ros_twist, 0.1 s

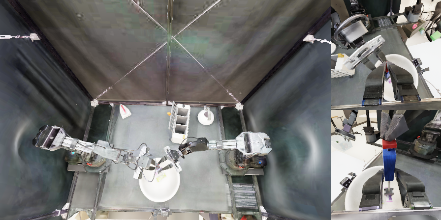R -78 42 218, -50 83 -26, 86 51 -2, 22. L -82 48 297, -17 -83 -54, -98 21 -1, 0. Camera -166 17 1135, 44 0 -90, 2 -100 1

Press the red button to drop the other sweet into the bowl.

right_twist: {linear: {x: 0.000, y: 0.000, z: 0.000}, angular: {x: 0.00, y: 0.00, z: 0.00}}
right_gripper: {position: 0.000}
left_twist: {linear: {x: 0.002, y: 0.002, z: -0.008}, angular: {x: 0.00, y: 0.00, z: 0.00}}
left_gripper: {position: 0.000}
